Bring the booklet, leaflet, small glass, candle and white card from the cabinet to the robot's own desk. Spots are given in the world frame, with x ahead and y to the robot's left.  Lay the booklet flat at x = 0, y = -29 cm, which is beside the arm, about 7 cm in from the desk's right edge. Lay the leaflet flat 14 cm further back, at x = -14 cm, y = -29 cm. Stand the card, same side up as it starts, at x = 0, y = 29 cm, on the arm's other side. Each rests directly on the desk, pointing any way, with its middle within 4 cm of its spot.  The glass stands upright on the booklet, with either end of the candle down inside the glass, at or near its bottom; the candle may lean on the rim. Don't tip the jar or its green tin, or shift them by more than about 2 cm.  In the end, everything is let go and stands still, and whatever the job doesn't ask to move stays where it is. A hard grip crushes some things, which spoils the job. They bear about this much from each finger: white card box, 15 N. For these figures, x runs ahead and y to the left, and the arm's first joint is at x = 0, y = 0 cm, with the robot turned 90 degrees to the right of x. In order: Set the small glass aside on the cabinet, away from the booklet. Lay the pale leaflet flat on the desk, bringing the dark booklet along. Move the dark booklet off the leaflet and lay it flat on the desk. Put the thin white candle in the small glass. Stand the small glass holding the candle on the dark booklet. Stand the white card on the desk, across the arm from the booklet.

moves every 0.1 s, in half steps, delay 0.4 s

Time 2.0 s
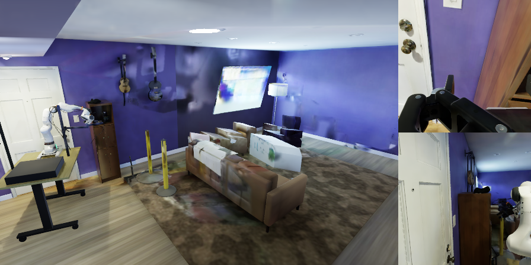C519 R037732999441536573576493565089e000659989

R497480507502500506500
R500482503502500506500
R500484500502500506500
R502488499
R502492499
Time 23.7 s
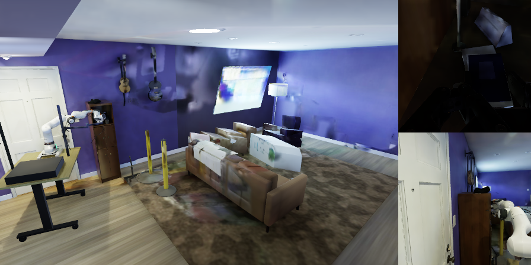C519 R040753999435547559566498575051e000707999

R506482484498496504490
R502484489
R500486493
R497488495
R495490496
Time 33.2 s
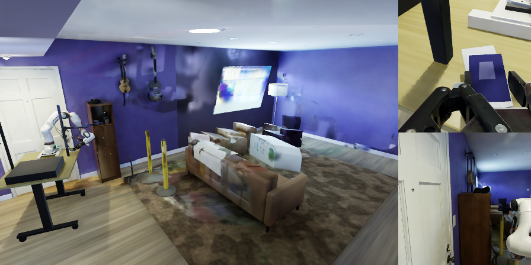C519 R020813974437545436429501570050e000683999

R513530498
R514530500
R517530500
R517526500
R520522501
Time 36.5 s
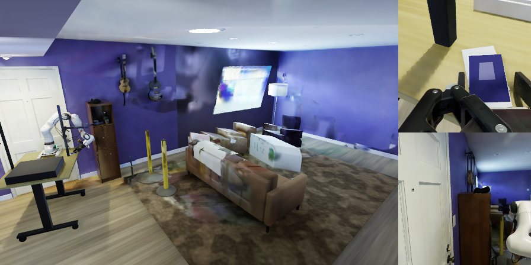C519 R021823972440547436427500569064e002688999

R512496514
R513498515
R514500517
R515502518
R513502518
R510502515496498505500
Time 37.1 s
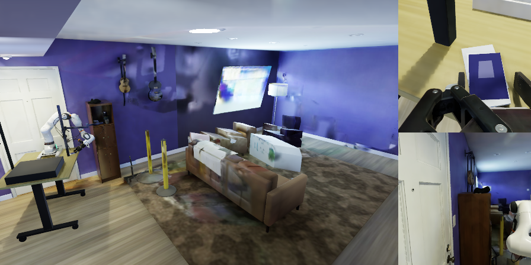C519 R022822973440548437428500569064e002687999

R505502511496498505500
R503502508496498508500
R502504506496498508500
R502504506495498506500
R502504506495498506500
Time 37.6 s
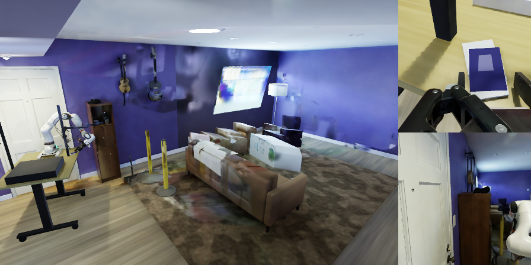C519 R024822975440550437428501569064e002687999

R502506506496500505500
R502506503
R503504500
hold
hold
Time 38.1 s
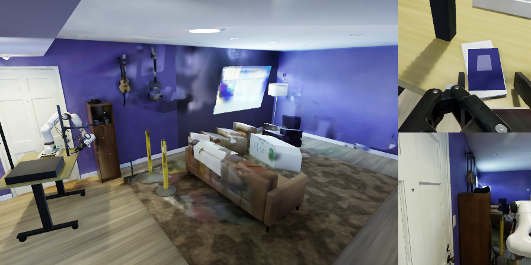C519 R024822976440548437427500569064e002688999

hold
R500496500
R499496498
R499496498
R499496498
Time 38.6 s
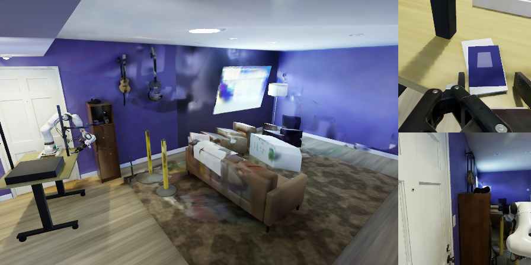C519 R025823976439547436428499569064e003691999

R499496498
R499496498
R499496498
R499496498500498500474
R497496500500498500474
R497496500500500500478
R497498500499500498488
R496498498500500500492
R496498498500500500492
R497500500500500500492
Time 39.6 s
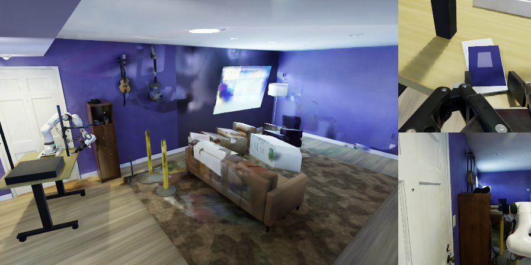C519 R025823976439547436427499569048e003690999

hold
hold
hold
hold
R500482503499506498490
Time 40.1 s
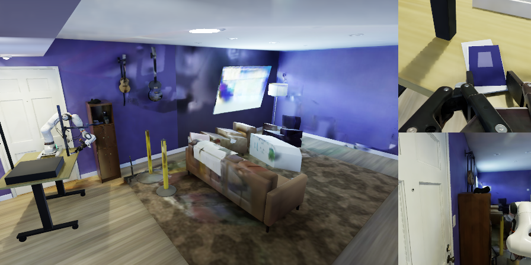C519 R025823976439547436427499569046e003690999

R498464504499510498490
R496460508499514498490
R494464512500514497490
R488476518500514500490
R482484523500514500490
R468494542498518501490
R458500562497524500490
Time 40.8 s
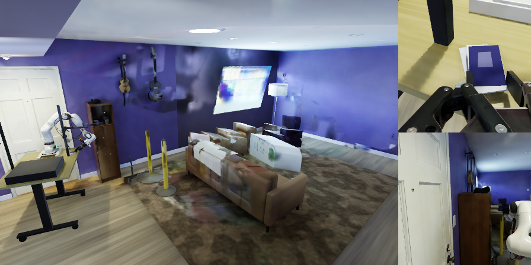C519 R024819977437547438430499571046e002688999

R461500562497522500490
R458500569496522498490
R456500573496524498490
R461498566497522500490
R462498561497522500490
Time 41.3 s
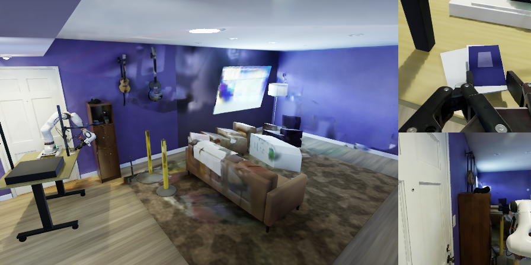C519 R020816984431547446438498578046e001686999

R468500552497520500490
R474500540496516498490
R482502530494512499490
R485506523496510501490
R488514518497508500490
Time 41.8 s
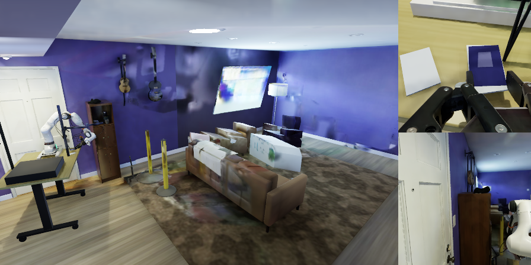C519 R013817996424547455448498586046e000686999

R490520514497506500490
R495520511
R497526510
R500532507
R500538507
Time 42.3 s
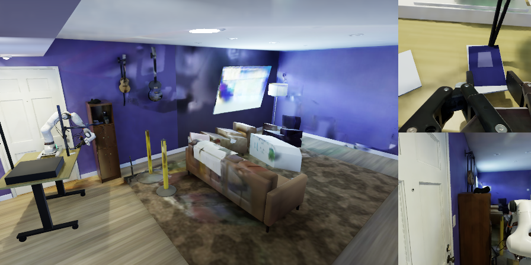C519 R010817999422547460453498588046e000686999

R503542508
R503538508
R506532508
R507526510
R508524511
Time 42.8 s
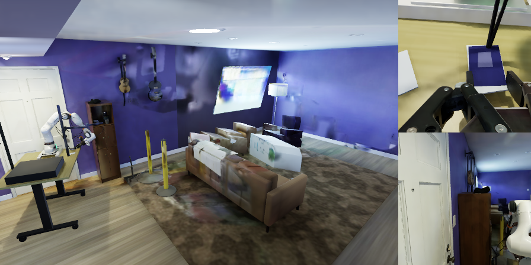C519 R008819999421547460454498589046e000687999

R510522510
R510522510
R509520509
R506516505
R504510502
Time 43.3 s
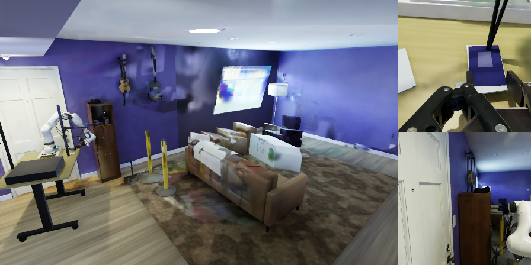C519 R008820999421547460454498589046e001688999

hold
hold
hold
hold
hold
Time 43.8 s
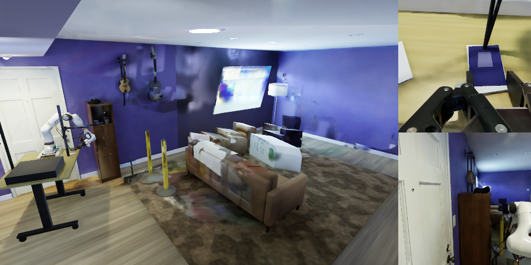C519 R009823999421547460455500589046e002690999

hold
hold
hold
hold
hold
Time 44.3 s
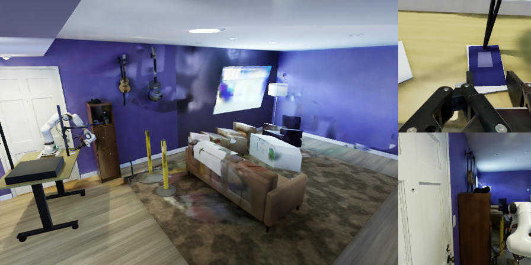C519 R009823999421547460455500589046e002691999

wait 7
R497496500500500500514
R497496500500500500512
R497496500500500500512
R497498500
hold
hold
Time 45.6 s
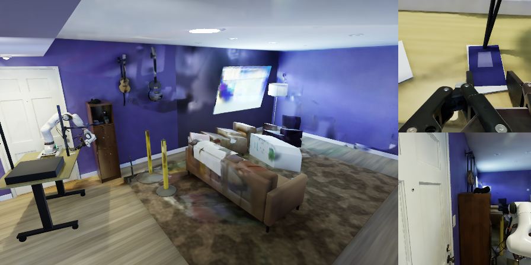C519 R009823999421547461455500589051e002691999

hold
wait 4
R512456511500502500500
R525416522500504500500
R543390550500516503500
R557380577500526503500
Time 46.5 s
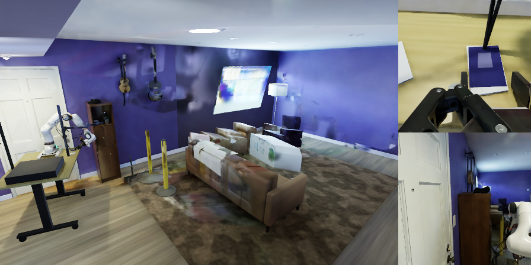C519 R009823999421547461455500589058e002690999

R567390595501534504500
R570402602502538506500
R571414604501542509500
R572420606500544510500
R575422606501544512500
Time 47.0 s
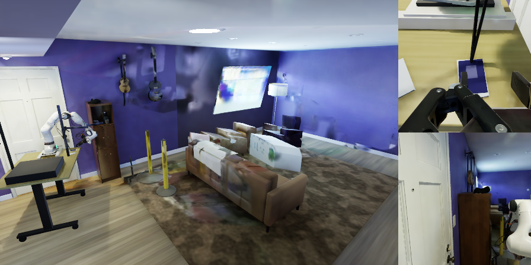C519 R013808999418546467462500593058e000685999

R578426607501544512500
R578430607501544512500
R578430607499544513500
R578430607499544513500
R578430607499542513500
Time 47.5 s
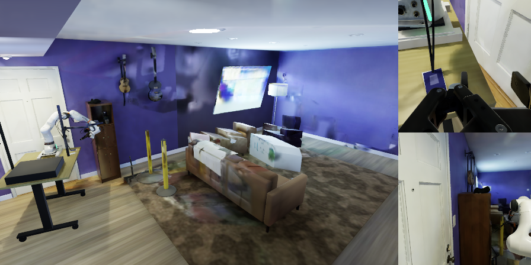C519 R024788999411544491489498599058e000685999

R577428605499542513500
R575428606501542512500
R574428605502542513500
R573426603502542513500
R575428603501542512500
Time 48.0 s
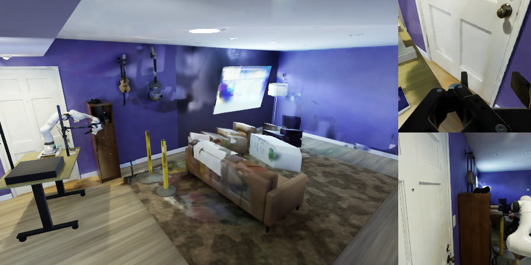C519 R037770999411540519520498598058e003688998

R578432604500542510500
R576434608499542508500
R574434609499542508500
R560436617499538508500
R548436620499534508500
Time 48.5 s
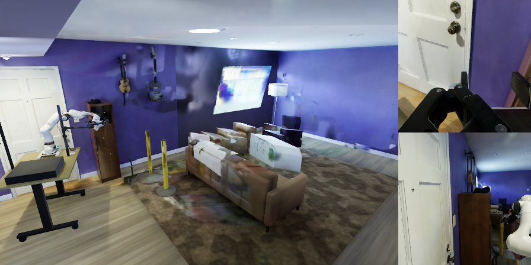C519 R048752999417534545547499588058e004689997

R525450615497526507500
R506466609496518505500
R494478602496512505500
R496492574496508505500
R488500570498504504500
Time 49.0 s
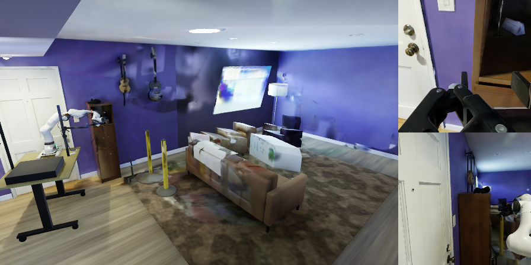C519 R059736999429530564568501574058e003688998

R481504570498502504500
R473504580498500504500
R480508565
R475512569497496502500
R472514571498496504500
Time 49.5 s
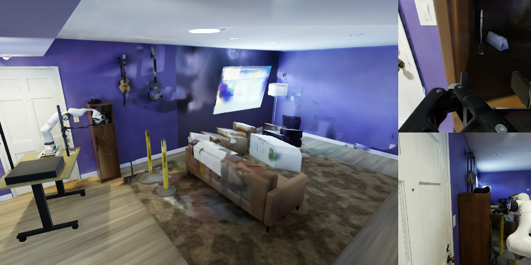C519 R056730999432529568572505570058e001687999

R466516580498494504500
R477522568
R475522572498494504500
R471522574498494504500
R469522578498494504500
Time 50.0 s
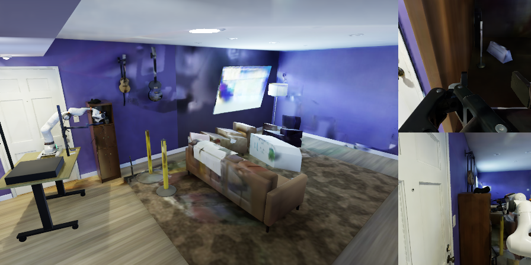C519 R049727999430528566570507571058e000688999

R478522567
R481524563500496503500
R486524554
R490524549500496503500
R492524545
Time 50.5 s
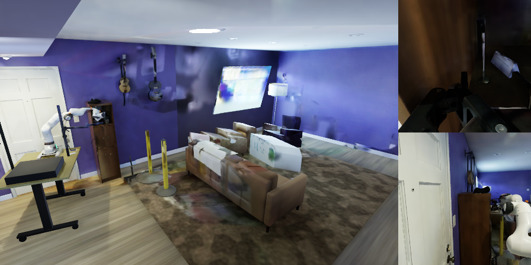C519 R041726999427527562567510574058e000691999

R494524541
R495524535
R497524531
R498524528500498500500
R498524528e507552524
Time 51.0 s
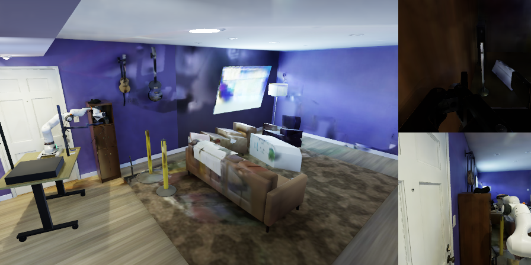C519 R035726999424526560564511576058e000696999

R498526528
R500528524
R503528518
R505526514
R506526513
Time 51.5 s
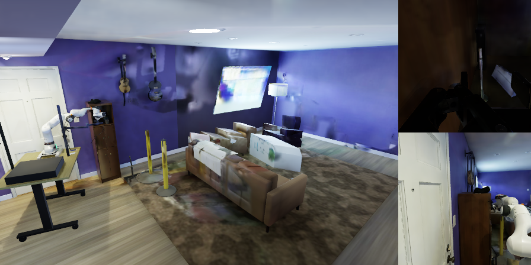C519 R033725999424526559563511577058e000699999

R507526510
R505526511
R504524509
R503518508
R503510505
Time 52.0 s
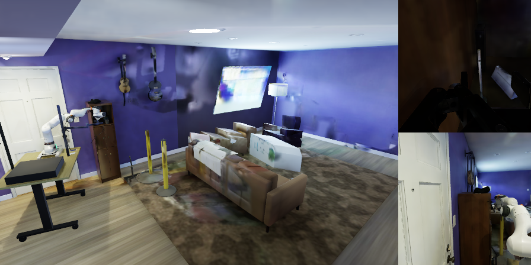C519 R033726999423526559563511577058e000701999

hold
R502496499
R502496496
R499498496
R498500497
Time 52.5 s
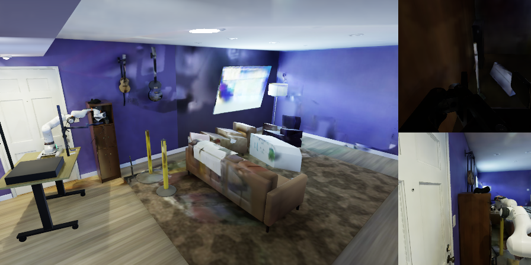C519 R033729999423525559563511577058e000705999

R497502495
R497502495
R497500495
R497500495
R495500496
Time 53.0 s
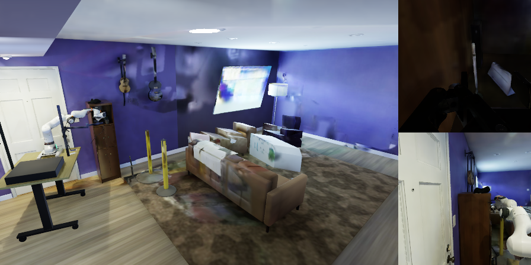C519 R034729999424526559563511577058e000705999

R495500496
R495500496
R497498495
R498496497
R498496497
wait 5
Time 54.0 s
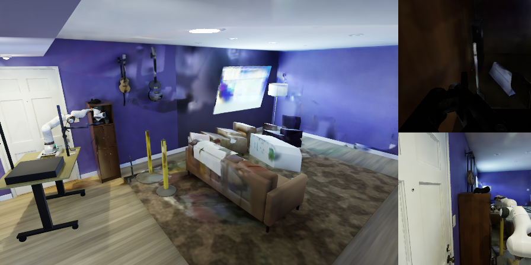C519 R033729999424526559563512577058e000705999

hold
hold
hold
R479500515500496500470
R460500526500492500470
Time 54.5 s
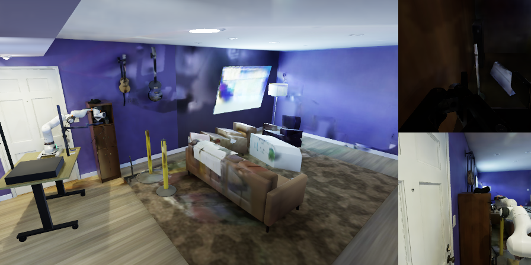C519 R033729999424526559563512577058e000704999

R456500528500492500474
R451500535500492500484
R455500534500494500494
R460500530500494500500
R471500525
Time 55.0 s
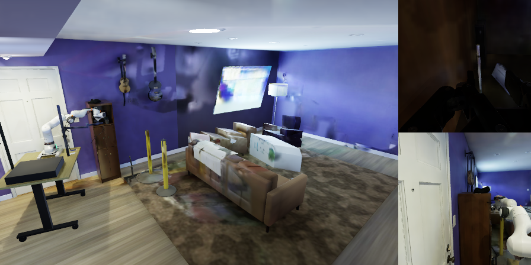C519 R030729999422526557562512578039e000704999

R477502523
R482502523500498500500
R483502522e496524515
R485502523500498500500
R483502524e497528517
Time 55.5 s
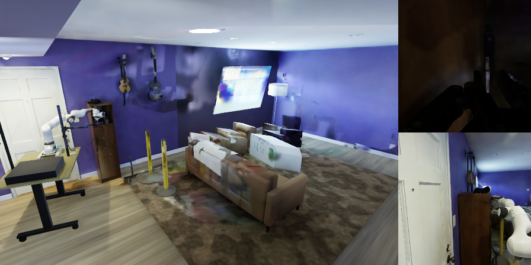C519 R022729999420526554558511581028e000704999

R483502524500498500500
R487502524
R492502520
R494504519
R494504519
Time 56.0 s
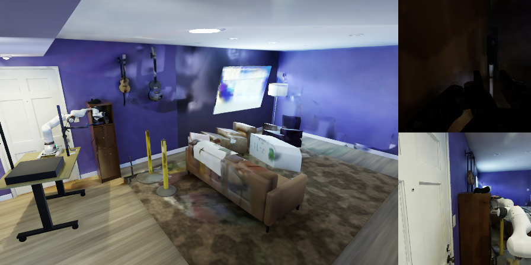C519 R019728999419526552556511582028e000704999

R494504519
R494504519
R496502515
R501498512
R505492507
R508490501
R508490497
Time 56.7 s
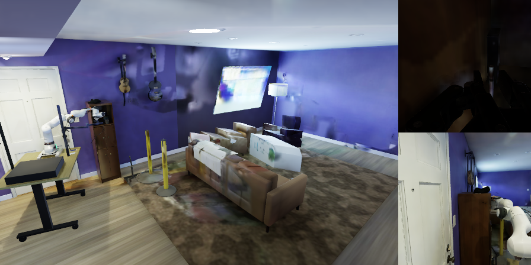C519 R017729999418525552556512582028e000705999

R505494497
R504498495
R502500496
R502502496
R502502496
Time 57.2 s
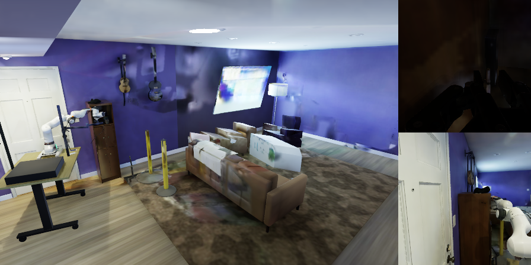C519 R017729999418526552556511582028e000708999

R502500496
R502500496
hold
hold
hold
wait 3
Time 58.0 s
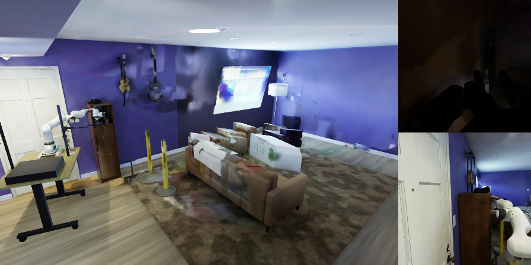C519 R018729999419526552556511582028e000708999

R497500500500500500472
R497500500500500500472
R499500498500500500476
R500498500500500500486
R500498500499500498495
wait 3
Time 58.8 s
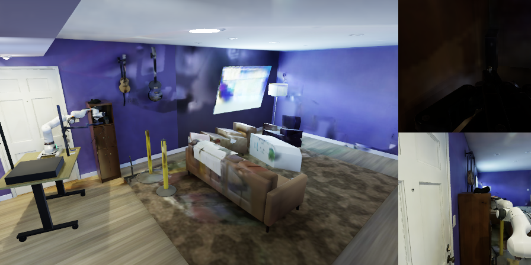C519 R018729999418525552556512582005e000708999

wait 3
R520472501512504506496
R538444502522510514496
R549428510533516519496
R552424518539520521496
R541442527538520520496
R529460534534520517496
R520478552531522520496
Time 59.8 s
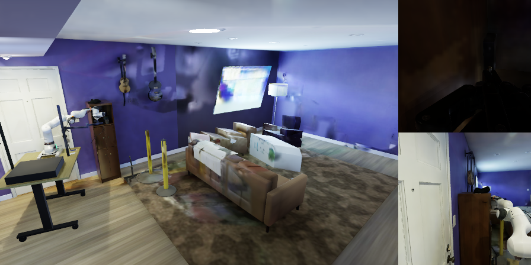C519 R020725999419522554557510582004e000708999

R517486566532526524496
R515498573532526524496
R515508570529526524496
R518512556523522518496
R518520546518518515496
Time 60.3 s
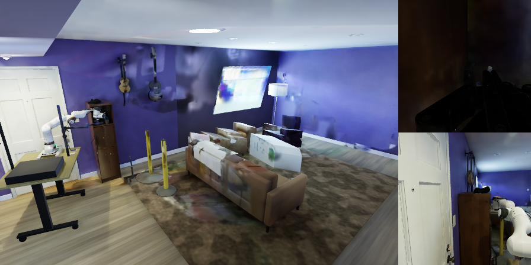C519 R026716999424502565565502576004e000707999

R518520539515514511496
R519516531514512510496
R518518526510512508496
R519516523509510506496
R519516521508510504496
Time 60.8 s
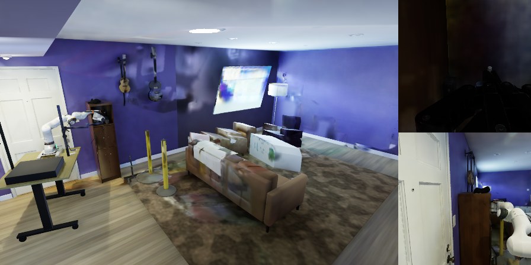C519 R026717999432486572572501569004e000710999

R518516519510508503496
R519518521508508501496
R519518521508508501496
R518514519507508503496
R517510517507508503496
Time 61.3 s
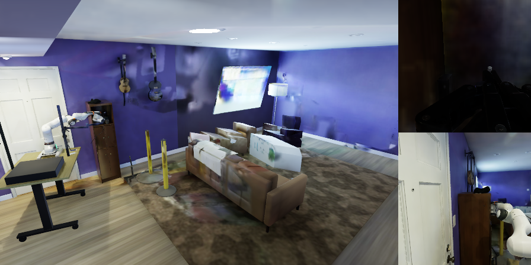C519 R026721999433484573573501568004e000712999

R518506515507508503496
R518502515507508503496
R518502515508508501496
R518502515508508501496
R516502513507508503496
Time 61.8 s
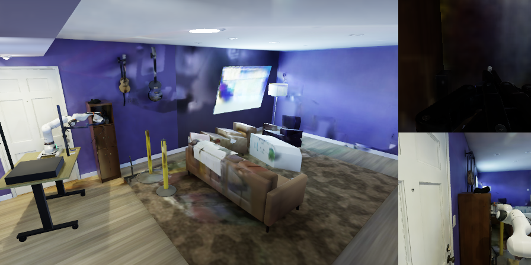C519 R026723999433483573573502568004e000714999

R511502509504506502496
R506500505
hold
hold
hold
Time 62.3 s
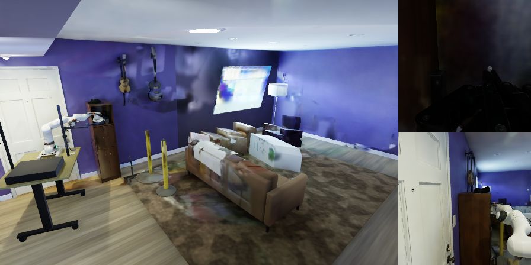C519 R028724999436481574576500566004e000716999

hold
hold
hold
R497514500
R497524502496498498496
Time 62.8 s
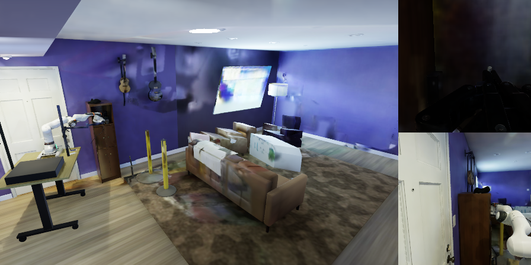C519 R029723999437480575576500565004e000717999

R496528501
R496528501495498496496
R497522500497498495496
R498516497497498495496
R498514494495498493496
R499514491495498493496
R500512476494494492496
R500510458493492490496
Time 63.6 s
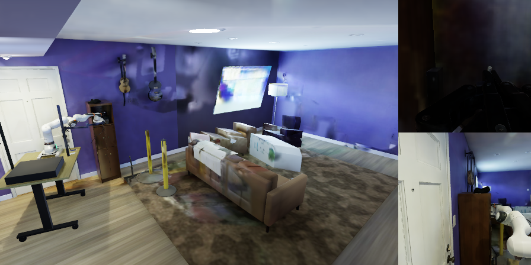C519 R028726999437480575576501565004e000718999

R500508444490490490496
R498504431490488490496
R496502435491488491496
R490504441491488491496
R487506453493490493496
R483508465494490495496
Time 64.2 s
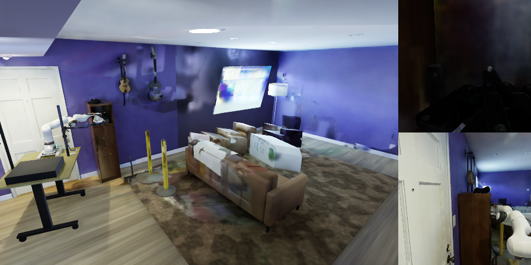C519 R029727999436482575576500565004e000717999

R482504471494492495496
R484502474494492495496
R484474477491490494496
R483448480490488492496
R482446481490488492496
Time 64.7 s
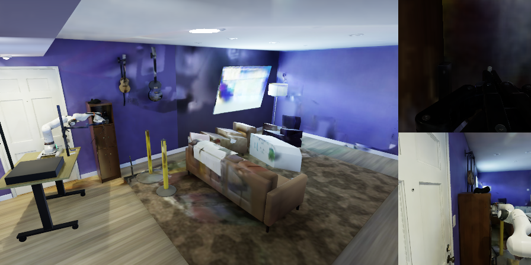C519 R030726999434485573574499567004e000713999

R481454484490488492496
R474472484489488495496
R470488485489486495496
R466500483490484497496
R465506481490484497496
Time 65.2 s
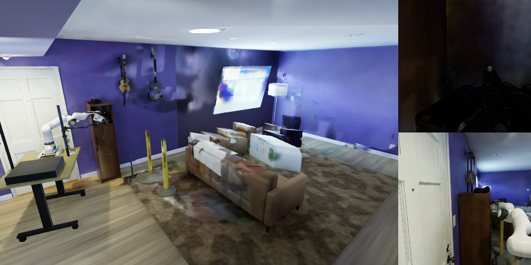C519 R029719999432487572572498569004e000711999

R466508480490486497496
R469508480492486496496
R469506480492486496496
R471506479490486497496
R472506481490488497496
